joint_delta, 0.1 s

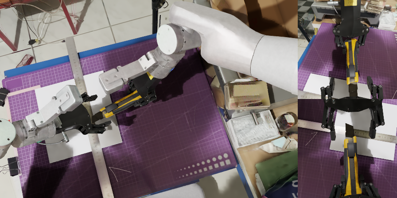R joints 105 26 -122 -80 57 14 53, 437 -31 128, -11 44 -89, 97 26 0, 31. L joints -33 54 39 -108 -35 35 -47, 414 69 144, 22 -78 -58, -96 -26 -2, 70. Camera 164 -1 961, 29 -7 -95, -24 -97 0

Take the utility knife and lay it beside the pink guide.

R500500500500500500500484 L498465524513515501518500
